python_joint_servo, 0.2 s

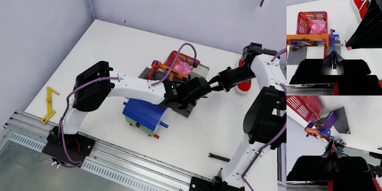R joints 3 114 98 -70 -35 43, 360 -166 144, 2 58 -82, -62 -63 -46, 10. L joints -61 119 89 -10 -41 -29, 345 -113 112, 85 -19 -49, -21 -98 0, 7. Camera -153 -67 800, 50 17 -85, 33 -94 1
right.servo_j([0.049, 1.993, 1.705, -1.217, -0.619, 0.752])
right.gripper.move(0.010)
left.servo_j([-1.057, 2.080, 1.550, -0.173, -0.713, -0.506])
left.gripper.move(0.007)

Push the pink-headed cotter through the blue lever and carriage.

right.servo_j([0.082, 1.974, 1.700, -1.170, -0.621, 0.796])
right.gripper.move(0.000)
left.gripper.move(0.000)
